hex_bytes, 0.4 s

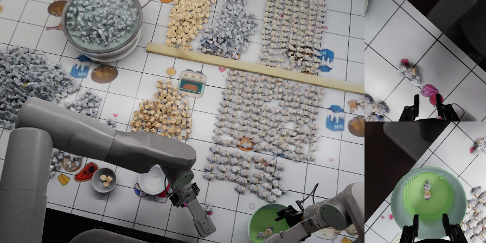R 279 960 13, -23 97 -13, -50 0 87, 42. L 14 1049 89, 12 97 -22, -86 0 -51, 30. Camera 1104, 0 95 31, 100 0 0

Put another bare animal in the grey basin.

80080080080080080068586677E865800800800924
